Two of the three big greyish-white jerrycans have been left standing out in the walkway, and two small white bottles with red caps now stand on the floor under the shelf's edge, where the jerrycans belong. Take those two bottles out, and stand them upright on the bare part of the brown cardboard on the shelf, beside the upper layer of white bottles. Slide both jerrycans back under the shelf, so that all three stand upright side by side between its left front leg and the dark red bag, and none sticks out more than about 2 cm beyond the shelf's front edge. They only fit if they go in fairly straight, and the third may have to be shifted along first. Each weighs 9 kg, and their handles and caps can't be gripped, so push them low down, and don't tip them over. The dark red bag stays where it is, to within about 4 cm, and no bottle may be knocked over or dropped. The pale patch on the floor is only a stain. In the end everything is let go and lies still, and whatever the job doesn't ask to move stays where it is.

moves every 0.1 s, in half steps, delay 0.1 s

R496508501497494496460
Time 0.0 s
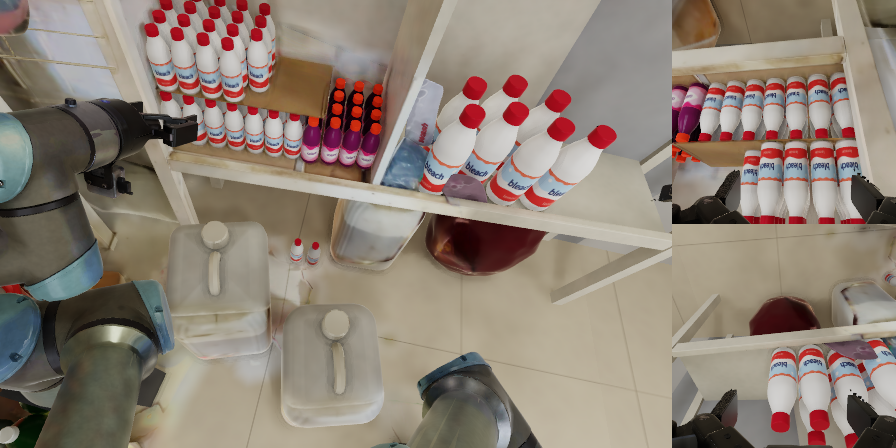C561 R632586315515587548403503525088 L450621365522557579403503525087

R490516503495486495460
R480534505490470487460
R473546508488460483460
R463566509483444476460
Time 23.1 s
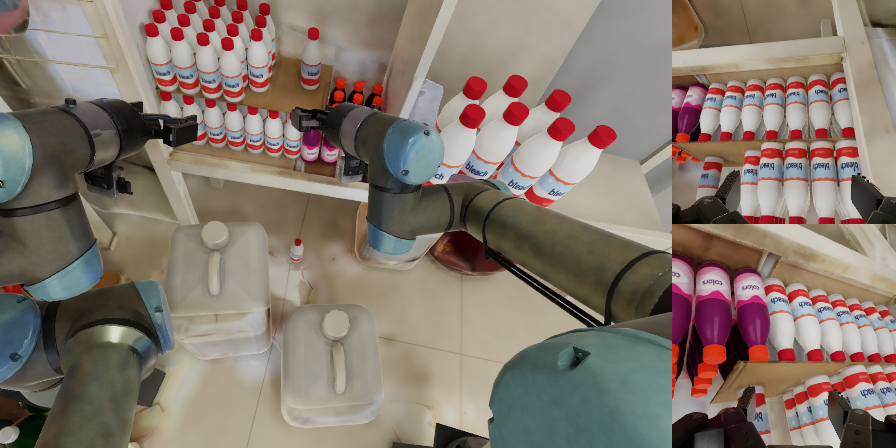C561 R508636380456555571410476463070 L450621365522557579403503525087

R531604399486482514500
R533606401486480514500
R535616415485482512500
R536622421485484512500
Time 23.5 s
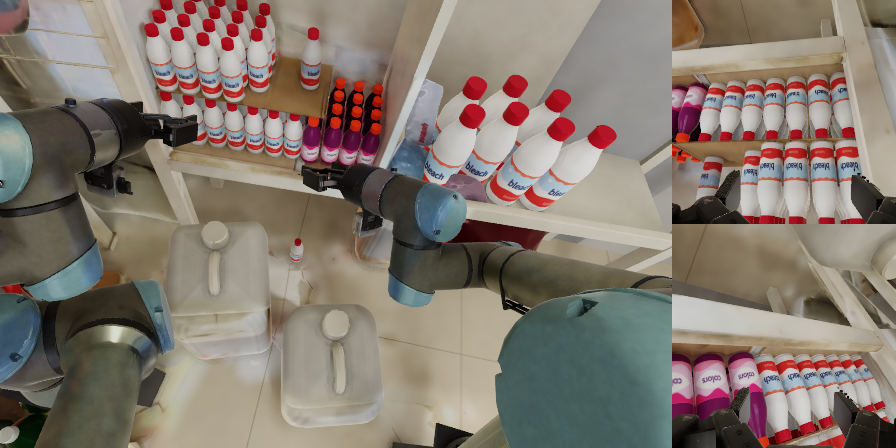C561 R514656361443557560418465455070 L450621365522557579403503525087

R535634443487484508500
R535638459487482506500
R531644490492478501500
R529644508496476501500
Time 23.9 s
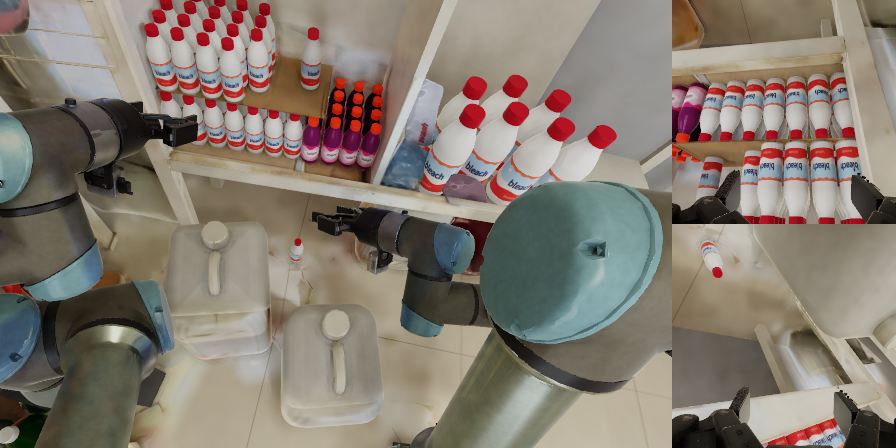C561 R521682353435559548424458450070 L450621365522557579403503525087

R526644529504472499500
R525642537508472499500
R518642542513470494500
R512642543517472492500
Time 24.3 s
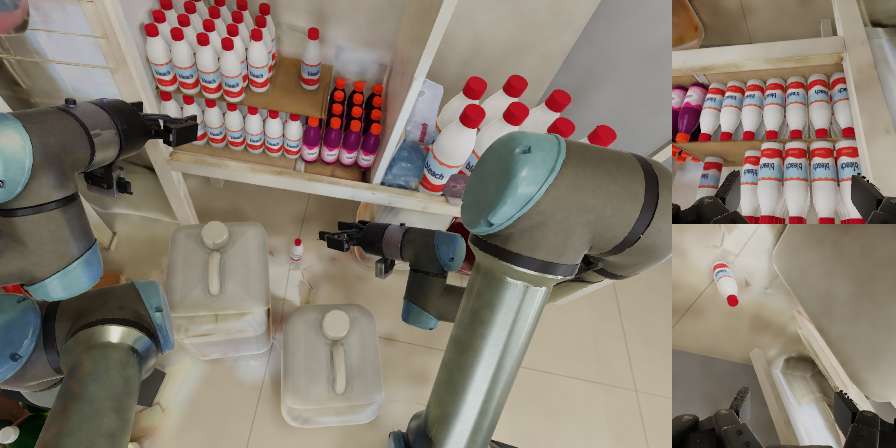C561 R525705358429559540433461437070 L450621365522557579403503525087

R502644544523472489500
R494644543527472488500
R485638540530474484500
R478632535530474482500
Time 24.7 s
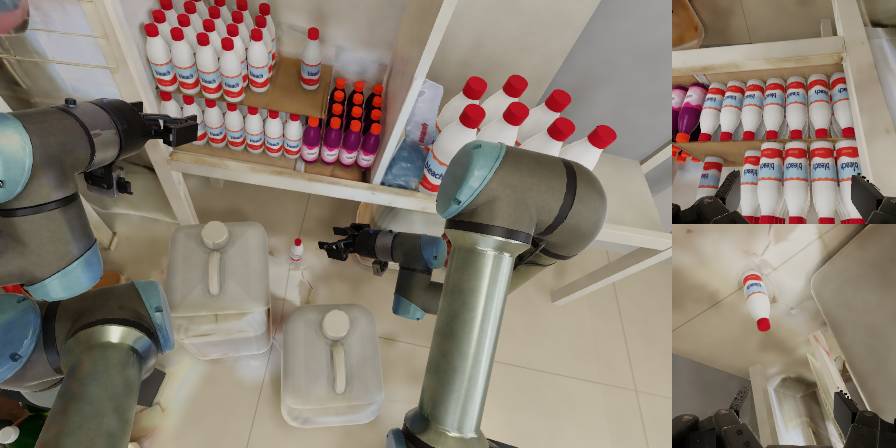C561 R525734367427559535445479419070 L450621365522557579403503525087

R479614527526480482500
R483596522522484483500
R488564514517490488500
R491544509513494490500
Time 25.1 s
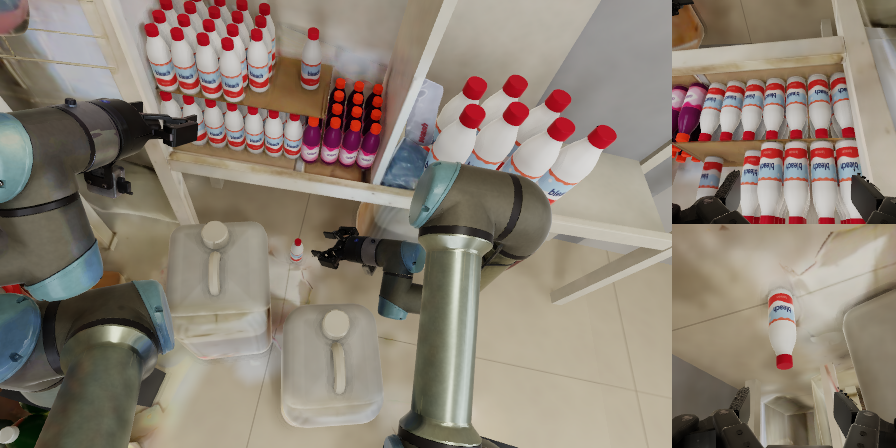C561 R522753372430561536452497412070 L450621365522557579403503525087

R497520504505498495500
R498508502
hold
hold
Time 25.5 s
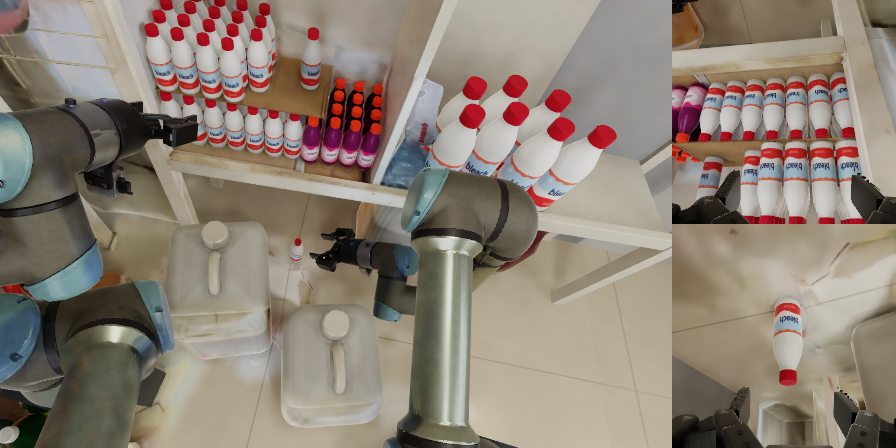C561 R521755372431562537453500412070 L450621365522557579403503525087

hold
R489508508
R478518513
R455540524
R441556530
R439556530500500500490
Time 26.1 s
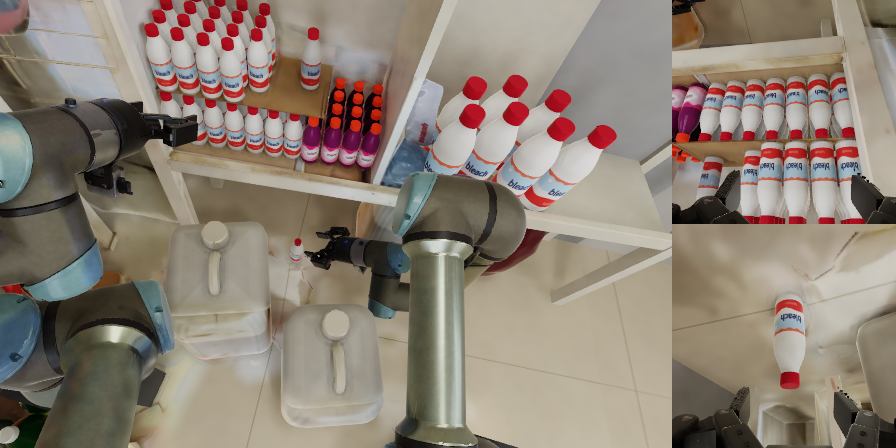C561 R514761376431562537453501412070 L450621365522557579403503525087

R449548525500500500490
R466534515500500500481
R475526509500500500490
R488514504498500500460
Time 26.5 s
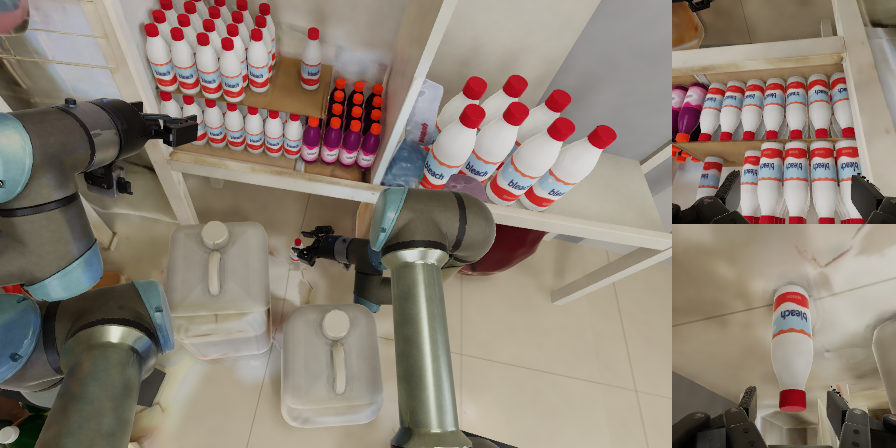C561 R507768380431562537453501412050 L450621365522557579403503525087

R494508501498500500460
R500504498498500500460
R500502500500500500467
R500502500500500500478
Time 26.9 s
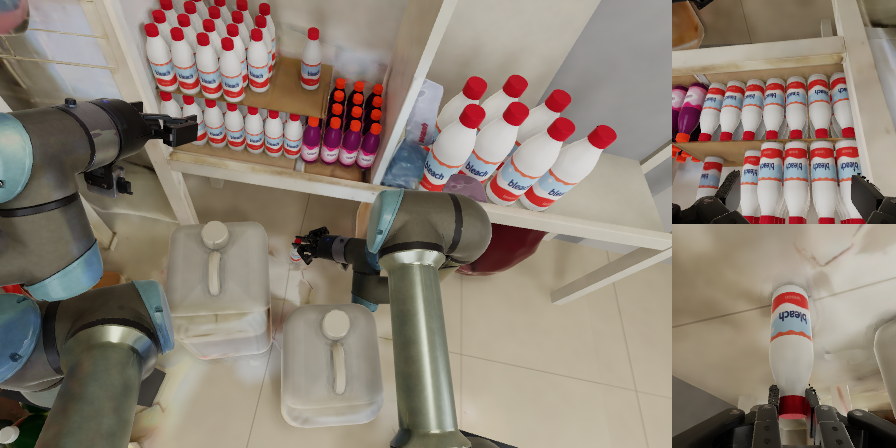C561 R506768380431562537453500412022 L450621365522557579403503525087

R500502500500500500478
R500502498500500500478
hold
R503486496
R505472495498498502490
R520438485497498506490
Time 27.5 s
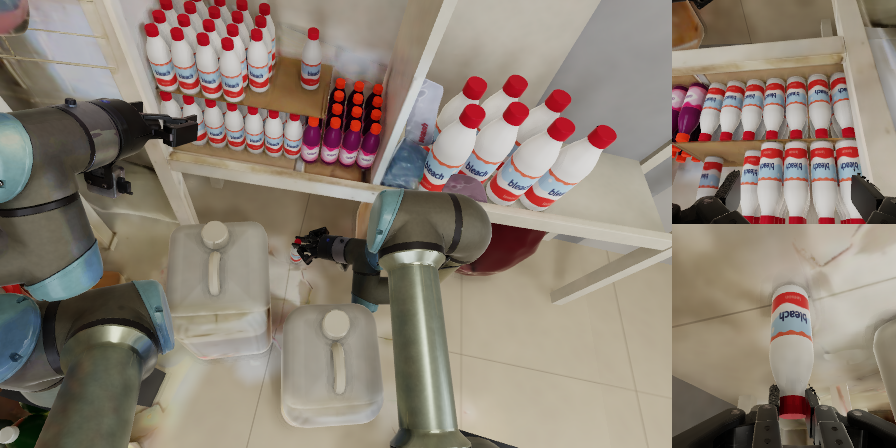C561 R507767379431562537453500412022 L450621365522557579403503525087

R534414479495496511490
R552386463495496511490
R559374456496494513490
R560364448501492506490
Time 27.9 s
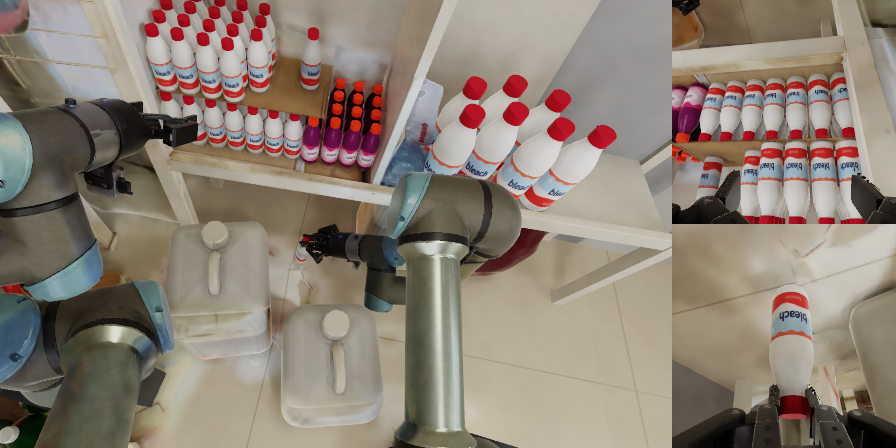C561 R515749373426559533456494411022 L450621365522557579403503525087

R555364444504490501490
R542360440507490495490
R534360437509492493490
R512356438507498491490
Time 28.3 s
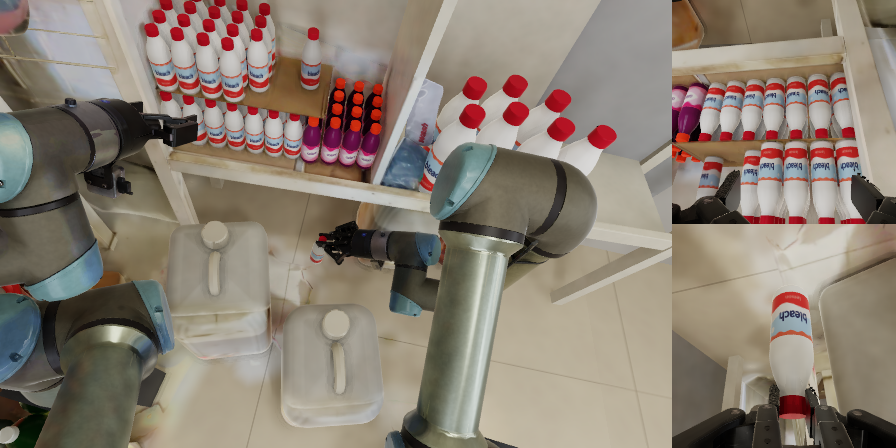C561 R523725362425559530461497408022 L450621365522557579403503525087

R500358441505504491490
R482354454501510496490
R473354461500514498490
R465350480500514500490
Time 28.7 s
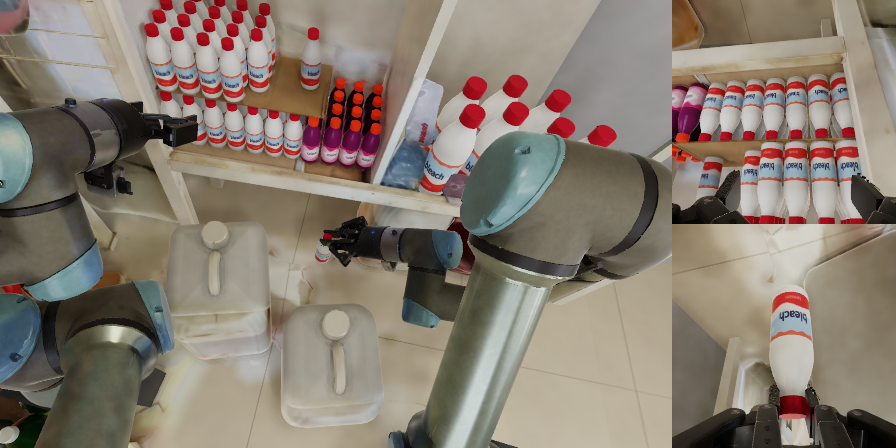C561 R521699352429561534457500410022 L450621365522557579403503525087

R464348491500514500490
R465348511500512500490
R464348517500512500490
R464350529500512500490
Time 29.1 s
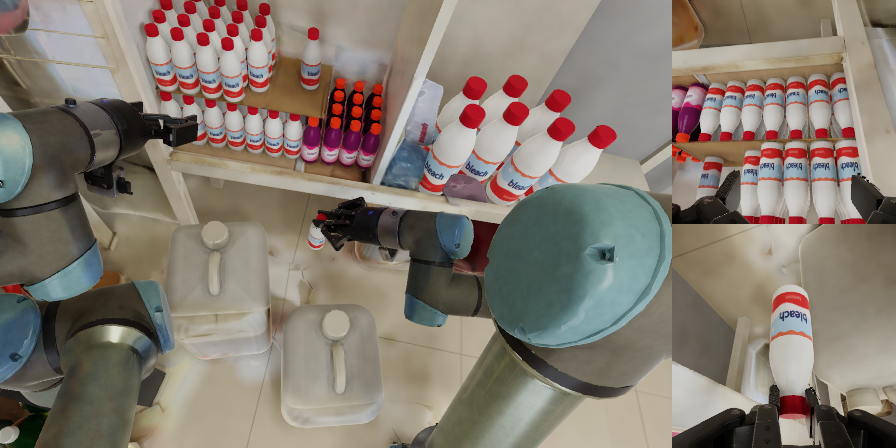C561 R515671353432561540449500414022 L450621365522557579403503525087

R464350533502512500490
R463352541500512498490
R464354547500512498490
R461358558500512500490
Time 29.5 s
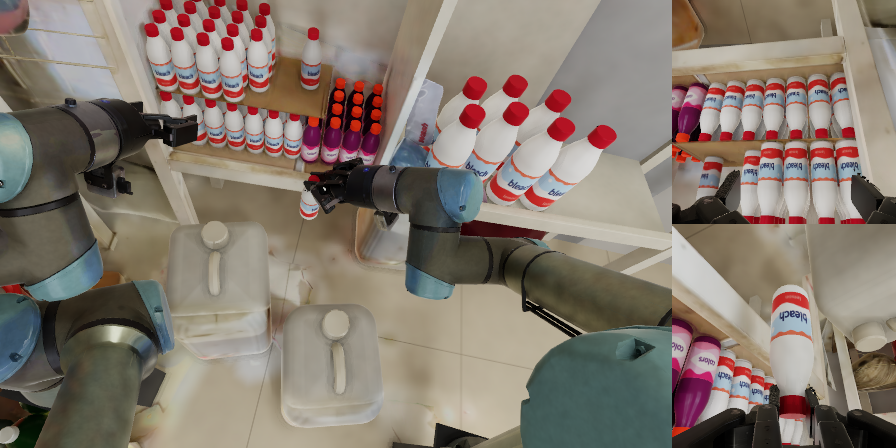C561 R508645360435562545443500418022 L450621365522557579403503525087

R463362568500514500490
R462372582500514500490
R463378590500514500490
R466394605500512500490
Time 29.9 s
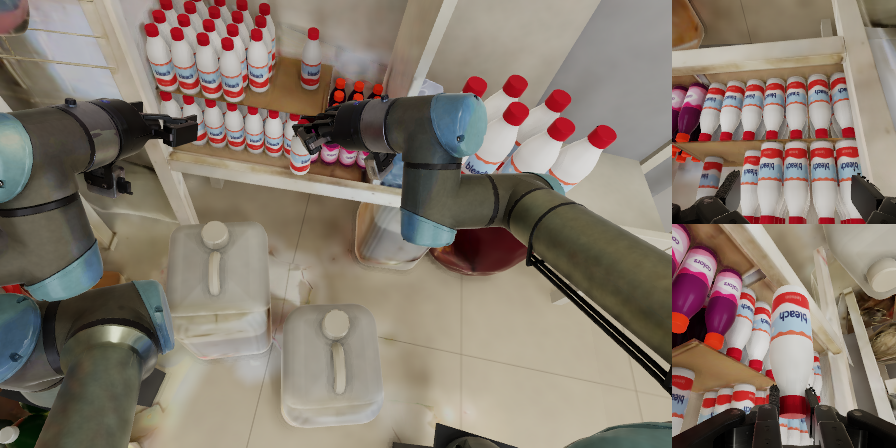C561 R501621374439562550436500423022 L450621365522557579403503525087

R467404615500512500490
R472430621500512500490
R475450618502512500490
R482498595502508500490
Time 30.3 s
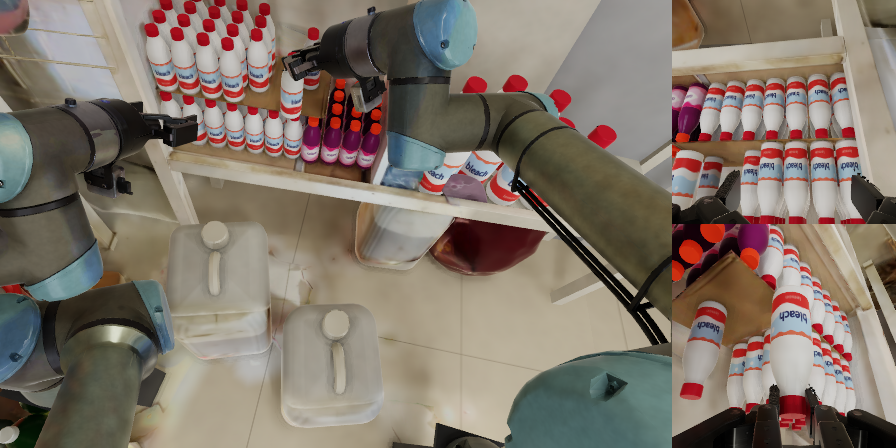C561 R496607395443562555430500428022 L450621365522557579403503525087

R487530572502506500490
R495550535
R496544517
R500534502
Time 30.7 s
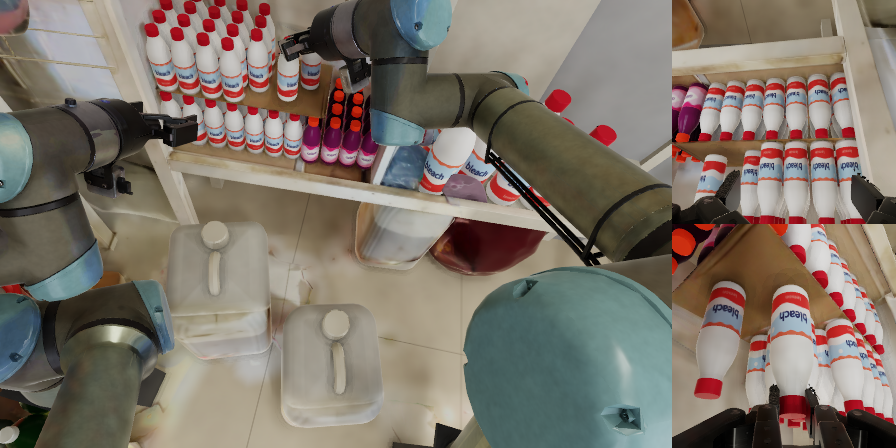C561 R494613404445561557428500430022 L450621365522557579403503525087

R500528500
R500514500
R500506500
hold
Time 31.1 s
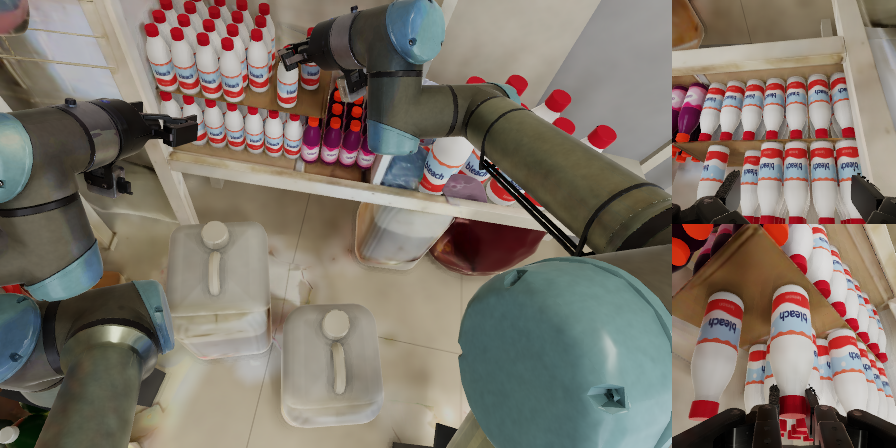C561 R494616405445561557429501430022 L450621365522557579403503525087

hold
hold
R500502500498500500526
R500502500498500500526
R500502500498500500526
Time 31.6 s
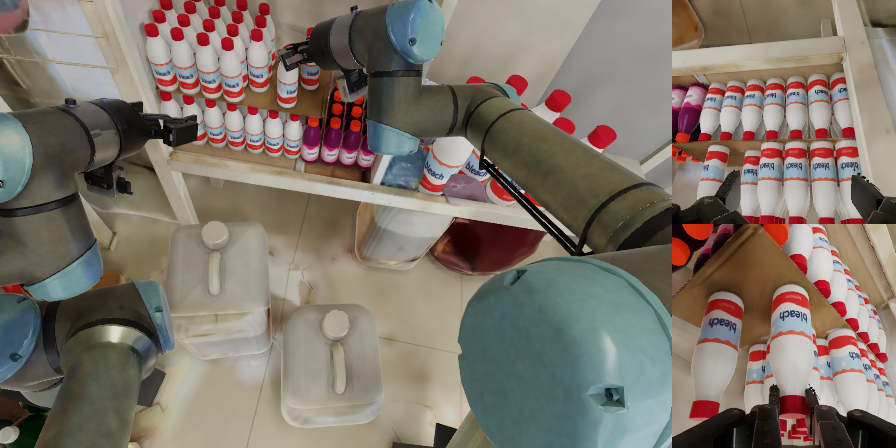C561 R494616405445561557428500430026 L450621365522557579403503525087

R500500500500500500518
R500500500500500500505
hold
hold
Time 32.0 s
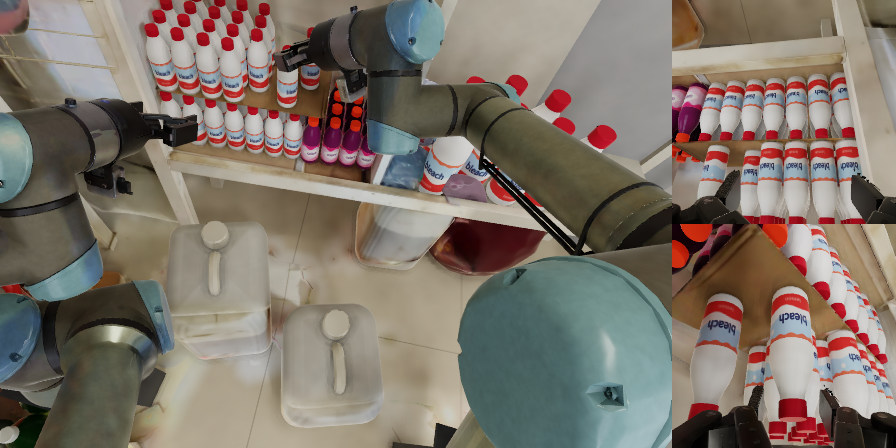C561 R494616404445562556428500430048 L450621365522557579403503525087

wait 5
R507488493
R514476486
R523458459503498494500
R524452438504496487500
R511478402510490470500
R492512378514486456500
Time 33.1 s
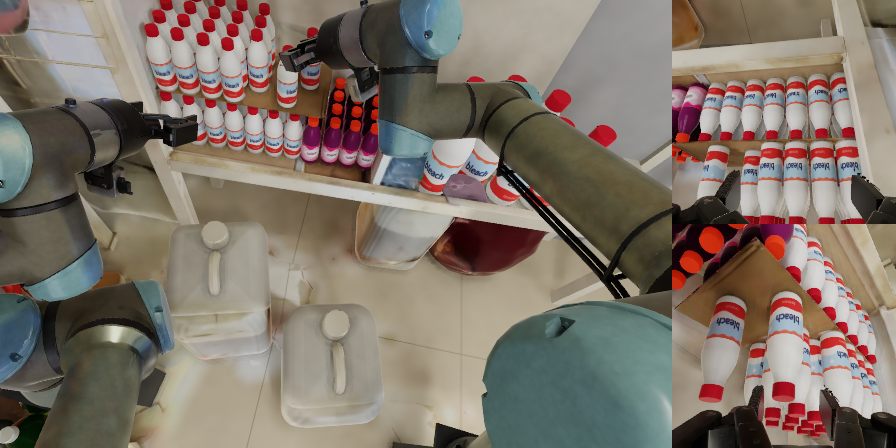C561 R497610397447563557430505429048 L450621365522557579403503525087

R481544355520478441500
R483554353522476437500
R492562350522470435500
R500562349520466437500
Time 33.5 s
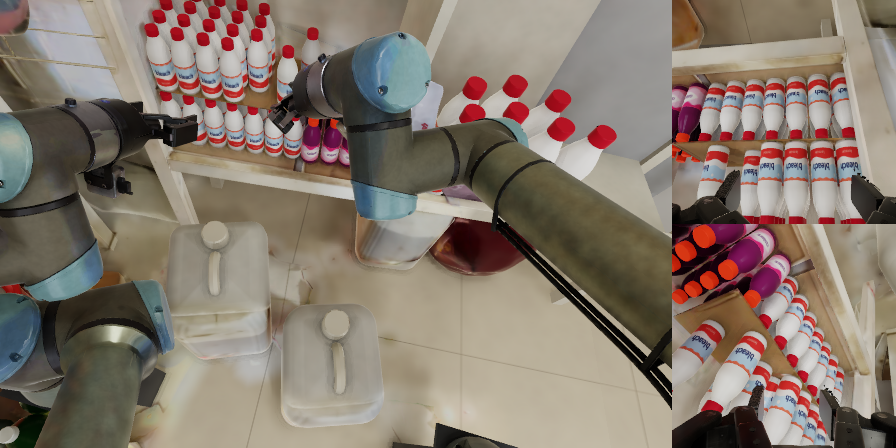C561 R494619368467573559451540422048 L450621365522557579403503525087

R512566349516458437460
R516566351514452440460
R521572354510446442460 L506500497500502500500
R521574354507442445469 L513500494500504500500
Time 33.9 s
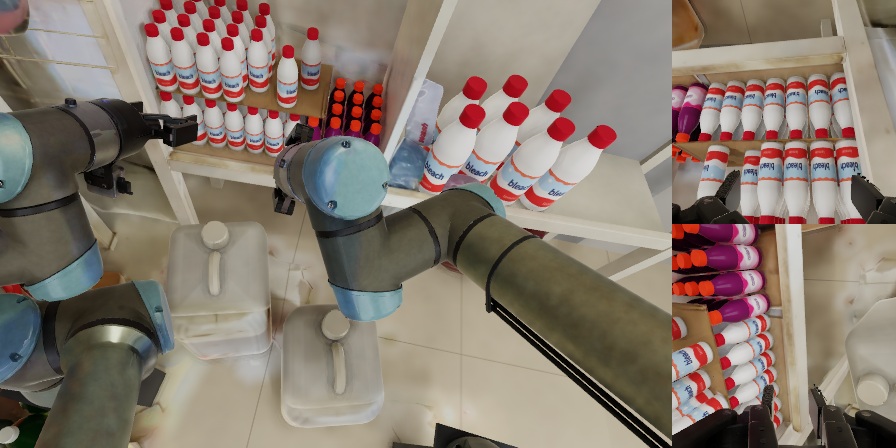C561 R497630344478578558489557419024 L450621365522557579403503525087

R521576356505440447484 L526500486500508500500
R521574356505440449493 L534500481500512500500
R523574356507440449500 L540500479500514500500
R525572355509440448500 L541500476500514500500
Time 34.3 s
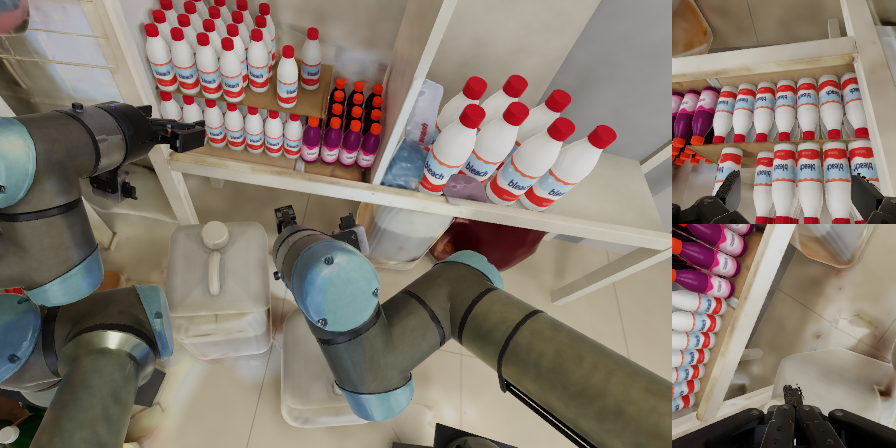C561 R501646314484583554544554429000 L456621362527557577405503531087

R527572355509438446500 L543500474500514500500
R527572355509438448500 L541502474500514500500
R527572357509436448500 L537500477500512500500
R528574359508436451500 L535500477500512500500
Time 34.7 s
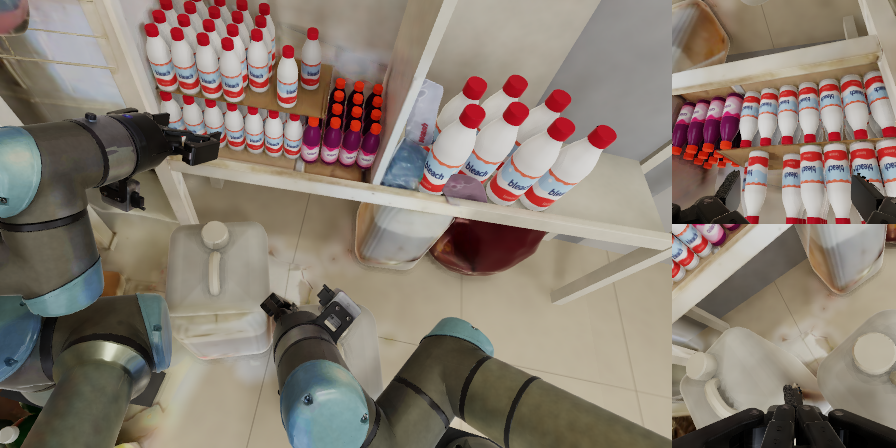C561 R505660287491584553583536457000 L463621357534557575408503539087

R528576361508436451500 L524502483500508500500
R526578363508436451500 L519500487500508500500
R527582367508434451500 L509500493
R527586371506434451500 L505500495
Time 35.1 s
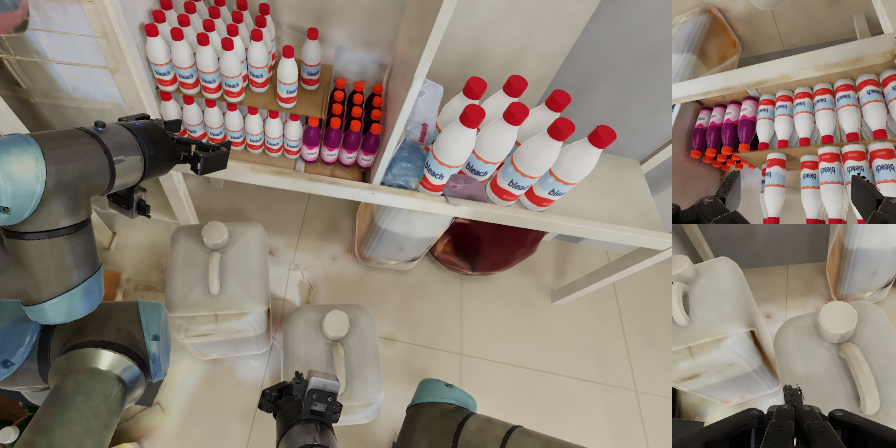C561 R510672265495584554599511492000 L467621355537557573410503543087

R529592383506434451500
R530596389506434451500
R530608409508436451500
R528620424507438449500
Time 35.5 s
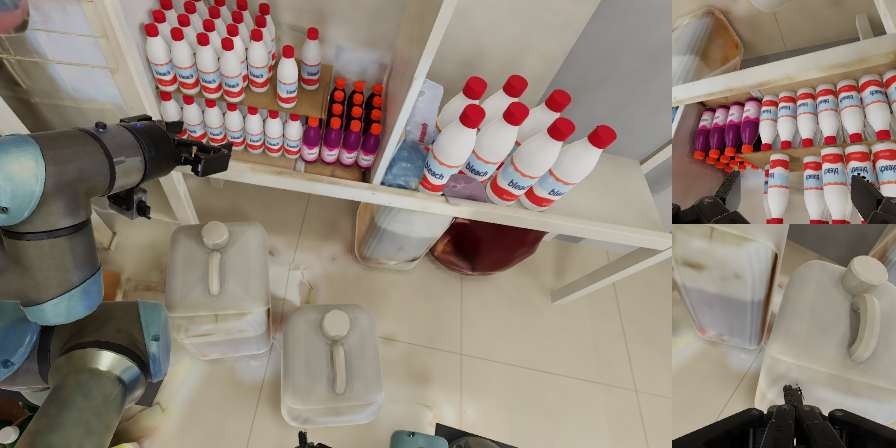C561 R515692241498583556590477538000 L467621354538557573410503544087

R528638450507440447500
R526648464505440447500
R528658484505442449500
R529658494504446451500
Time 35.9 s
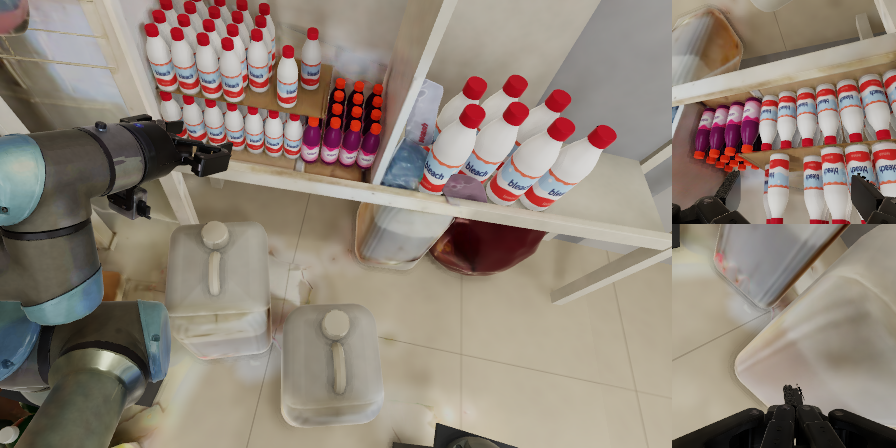C561 R520719234503581559557450565000 L467621354538557573410503544087

R531660504504448453500
R529660506502448457500
R528656514503450463500
R529648520502454467500
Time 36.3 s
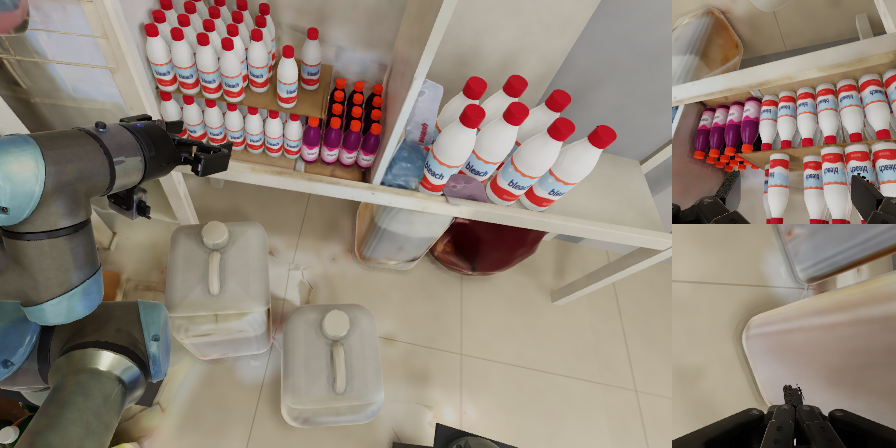C561 R525748234505578562517438577000 L467621354538557573410503544087

R525622523501464474500
R521600523499470478500
R513566519500480488500
R510546515501486492500
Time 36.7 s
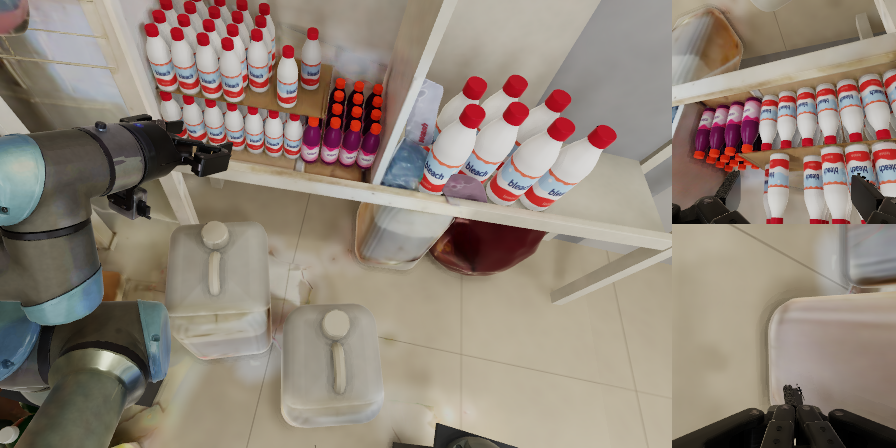C561 R529766238504578563495437578000 L467621354538557573410503544087

R505520507501494496500
R503508506
hold
hold
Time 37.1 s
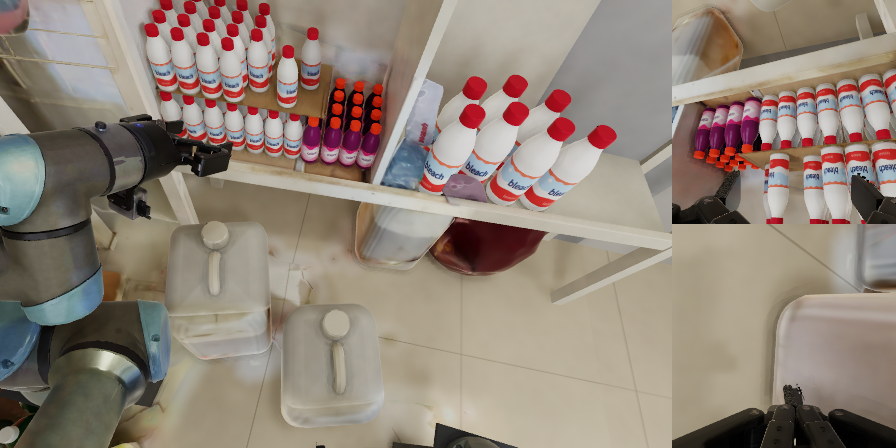C561 R530771239503577563489437577000 L467621354538557573410503544087

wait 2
R498500512
R497502525
R498502533
R498502533
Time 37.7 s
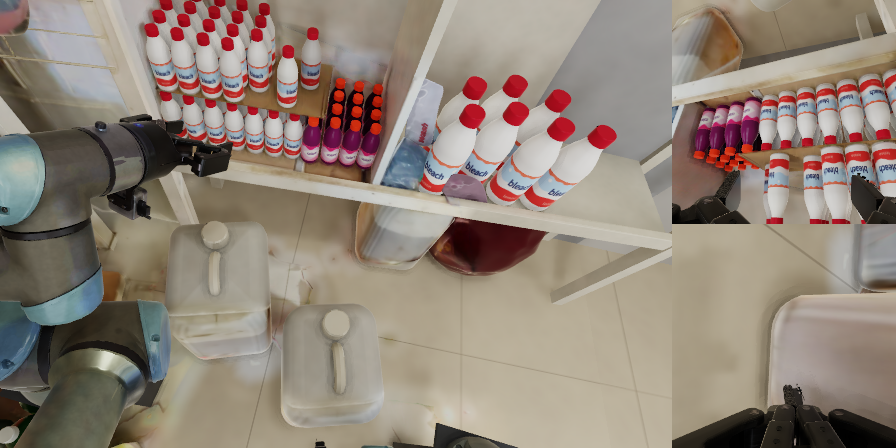C561 R529771243503577563489437577000 L467621354538557573410503544087

R498502533
R499502526
R500504516
R499504508
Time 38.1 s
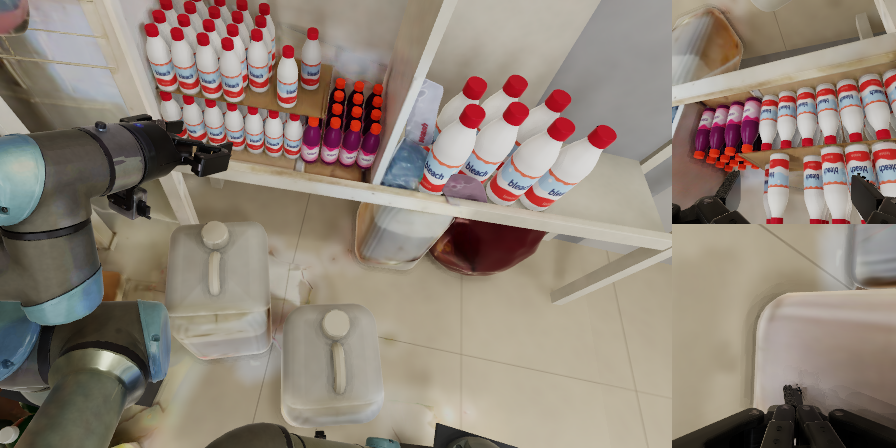C561 R529771247503577564489437577000 L467621354538557573410503544087

R499506506
R499504504
R501504504
R501502504
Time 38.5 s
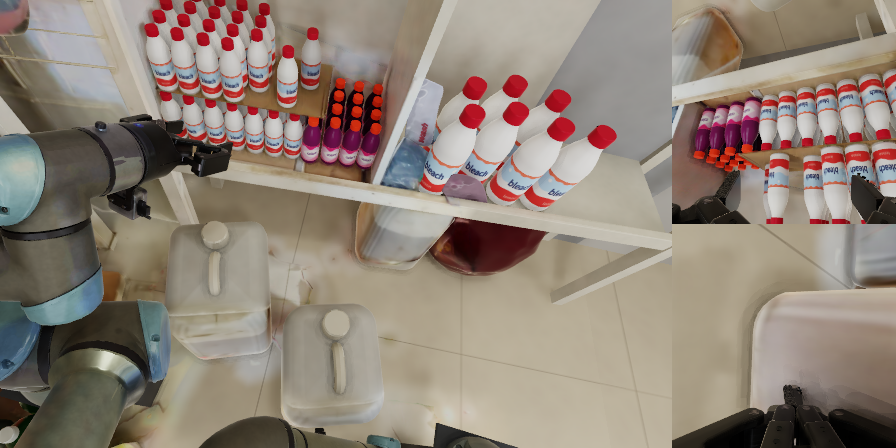C561 R529772249503577564489437577000 L467621354538557573410503544087

R501500506498500500500
R499498506
R499498506
R501496508498500500500
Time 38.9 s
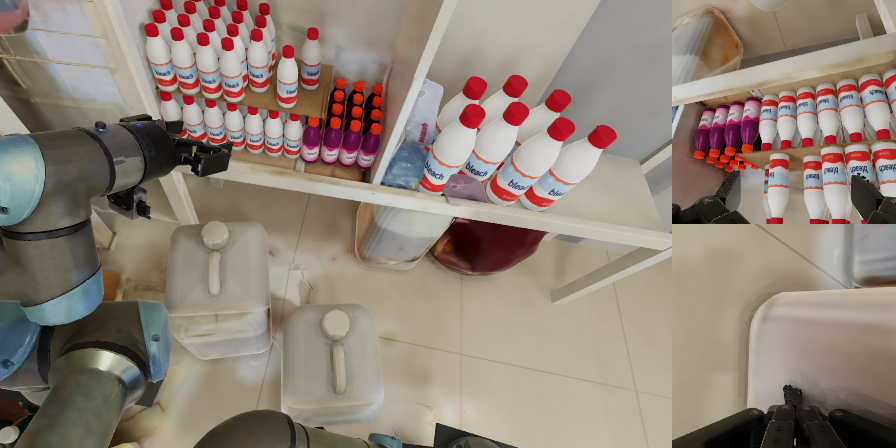C561 R529772250503578563489438577000 L467621354538557573410503544087

R501496510
R499494510
R499492510
R499492510
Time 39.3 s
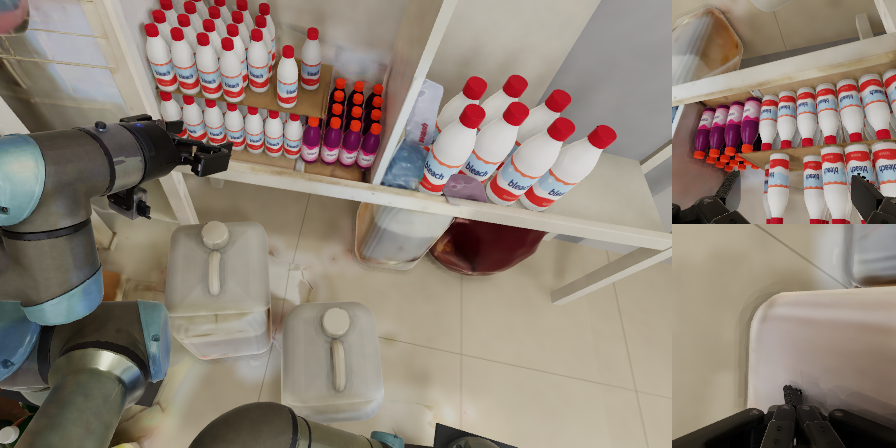C561 R529771251503578562489438578000 L467621354538557573410503544087

R498492512498500500500
R498494512
R498494512
R497494510
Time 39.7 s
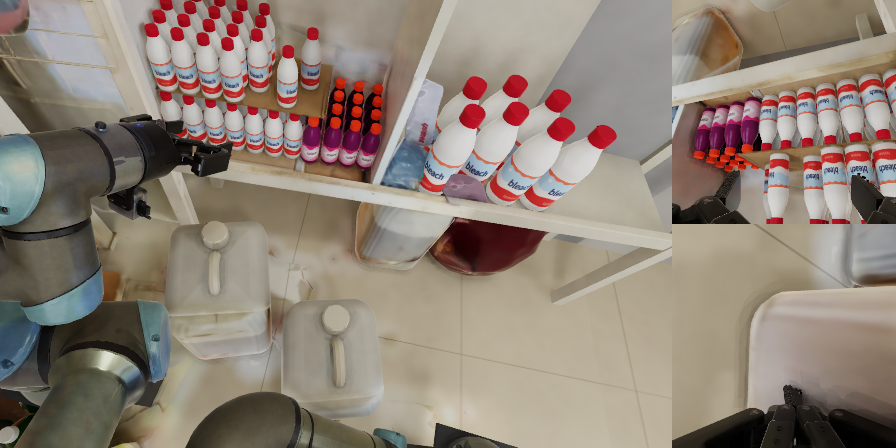C561 R529770253503579561489439579000 L467621354538557573410503544087

R498494512
R498494512
R498494512
R497496510498502500500
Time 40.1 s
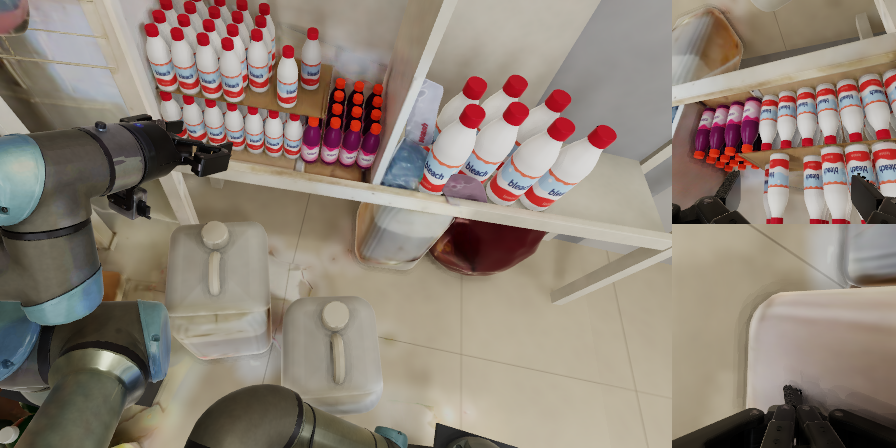C561 R529770255503579561489439579000 L467621354538557573410503544087

R497496510
R498496516
R496494519
R496492515
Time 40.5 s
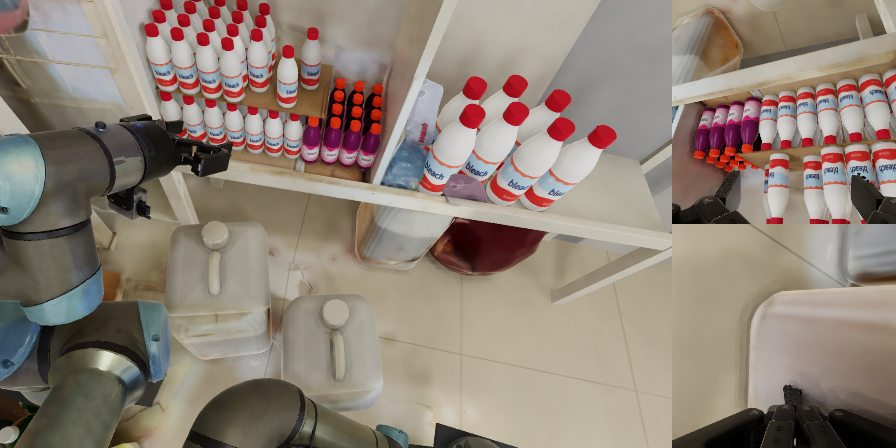C561 R529770255504579561489440579000 L467621354538557573410503544087

R496490519
R495490511
R495488521
R495492511
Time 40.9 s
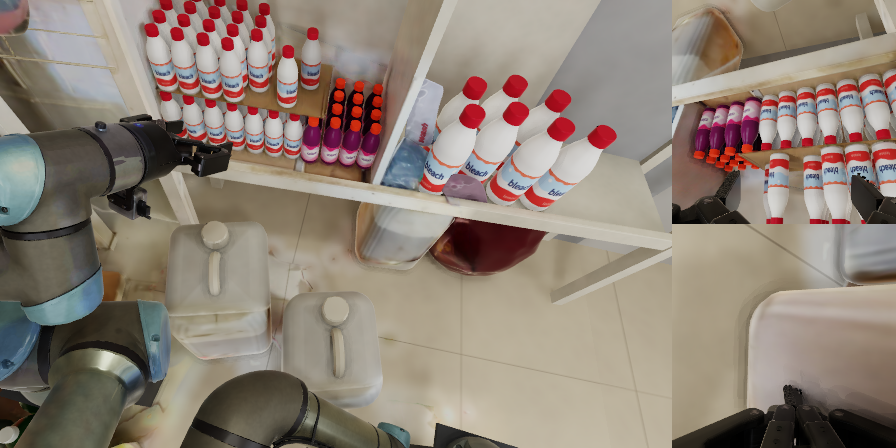C561 R529769257504580560489440579000 L467621354538557573410503544087

R494490519
R495490511
R496488519
R495490511500500502500
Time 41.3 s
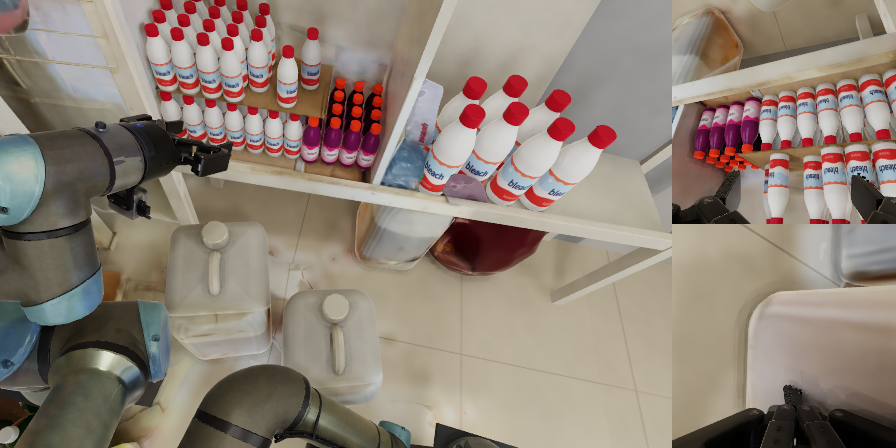C561 R529768258504580560489440579000 L467621354538557573410503544087

R496488519
R496492513
R496490517
R495492511
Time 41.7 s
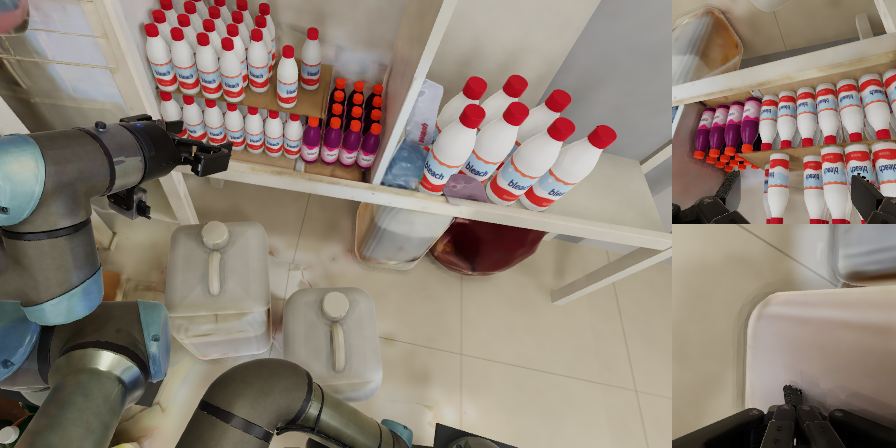C561 R529768259504580560489441580000 L467621354538557573410503544087

R495490521
R495492509
R496490517
R497490506
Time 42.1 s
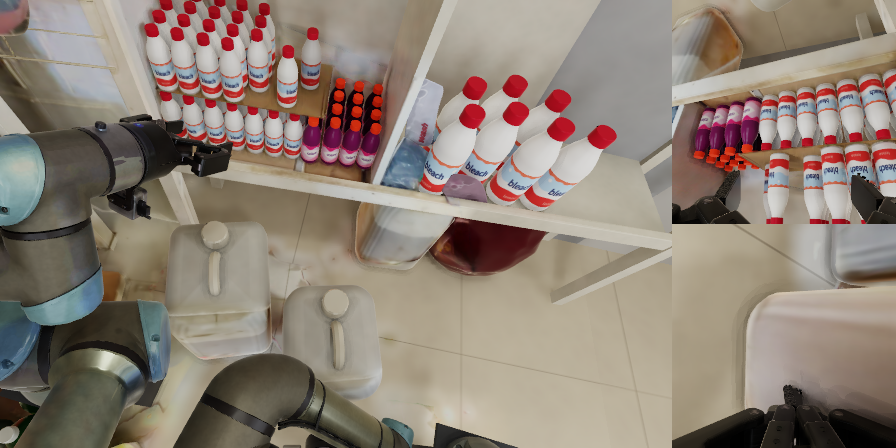C561 R529767260504580560489441580000 L467621354538557573410503544087

R496490513
R497492504
R497490510498500500500
R497494504
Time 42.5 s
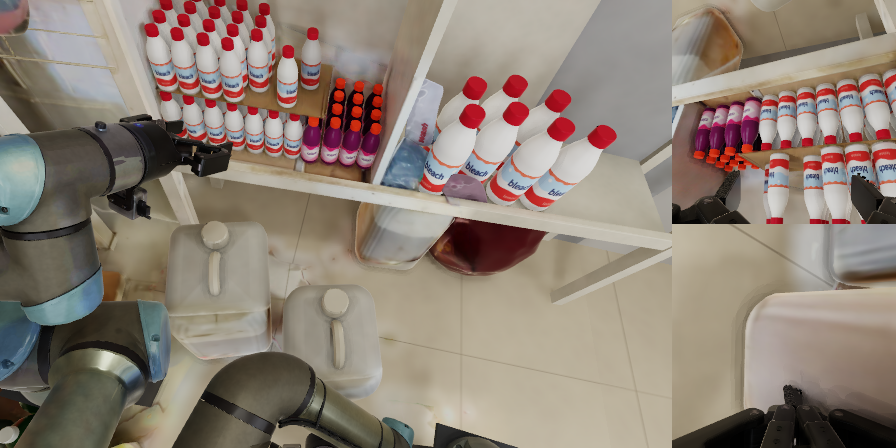C561 R528766261504580560489441580000 L467621354538557573410503544087

R497494506
R495494507
R495494509
R495494509
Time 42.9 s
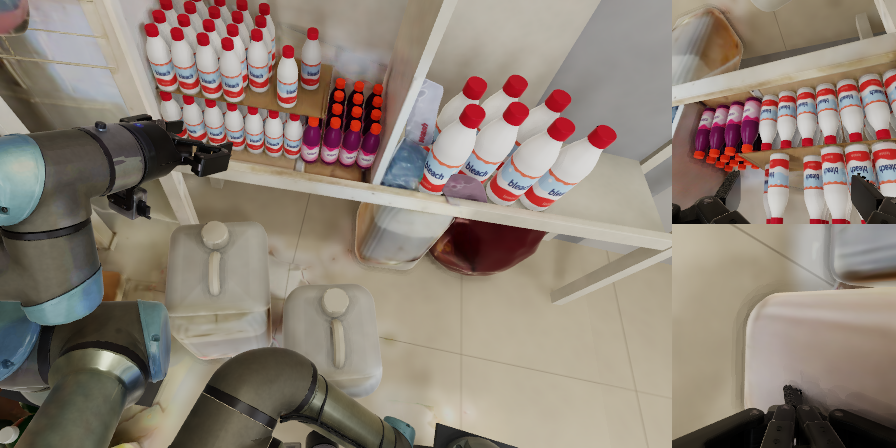C561 R529766262504581559489442580000 L467621354538557573410503544087

R495494511
R495494511
R495496509
R495496507
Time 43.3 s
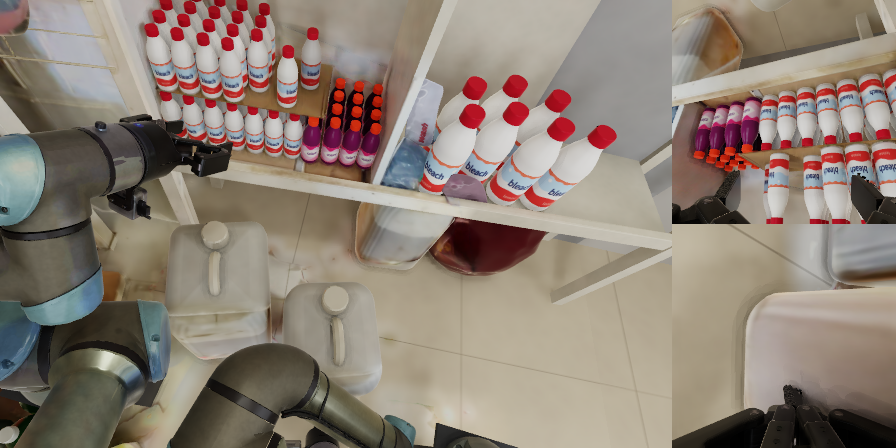C561 R529766263504581559489442580000 L467621354538557573410503544087

R497494504
R497494504
R497494504
R500500500
hold
R500500498
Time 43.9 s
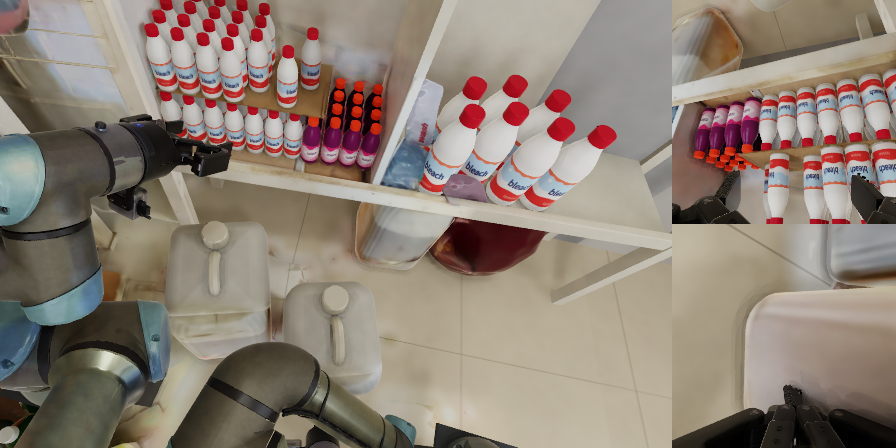C561 R529765263504581559489442580000 L467621354538557573410503544087

hold
hold
hold
hold
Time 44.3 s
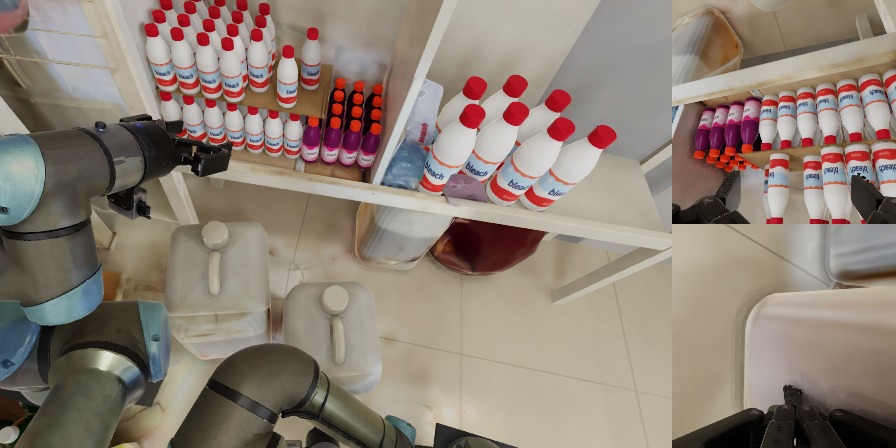C561 R529765263503580559489441580000 L467621354538557573410503544087

hold
R505500491495502495500
R510500485491504493500
R523498475482510486500
R531500472476516483500
R533500475473518481500
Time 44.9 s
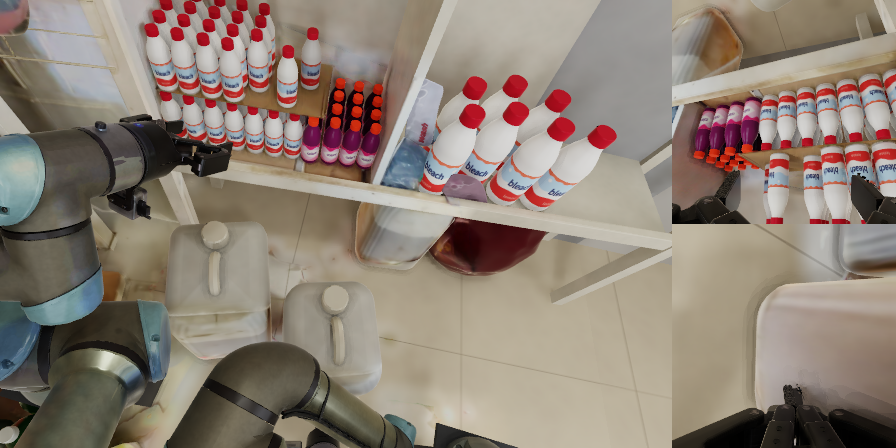C561 R532766260511584553489448585000 L467621354538557573410503544087

R530500482476518483500
R521500491482512486500
R514498500487510490500
R505500505494504497500
